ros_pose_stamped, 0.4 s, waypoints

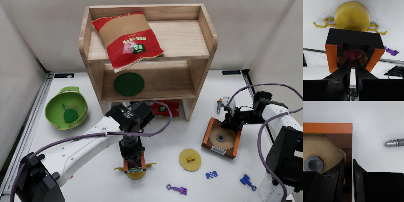R 403 -339 51, 30 64 -71, 90 -43 0, 12. L 219 63 128, 1 -1 -100, 28 -96 1, 7. Camera 0 11 831, 56 -2 -83, -1 -100 2
right_pose: {position: {x: 0.4033, y: -0.3388, z: 0.0514}, orientation: {x: -0.781, y: -0.492, z: -0.324, w: 0.205}}
right_gripper: {position: 0.0119}
left_pose: {position: {x: 0.2195, y: 0.0628, z: 0.1283}, orientation: {x: 0.990, y: 0.142, z: 0.006, w: 0.004}}
left_gripper: {position: 0.0071}

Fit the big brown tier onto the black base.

right_pose: {position: {x: 0.4033, y: -0.3388, z: 0.0514}, orientation: {x: -0.782, y: -0.492, z: -0.324, w: 0.205}}
right_gripper: {position: 0.0000}
left_pose: {position: {x: 0.2189, y: 0.0631, z: 0.1253}, orientation: {x: 0.988, y: 0.156, z: 0.002, w: 0.003}}
left_gripper: {position: 0.0000}
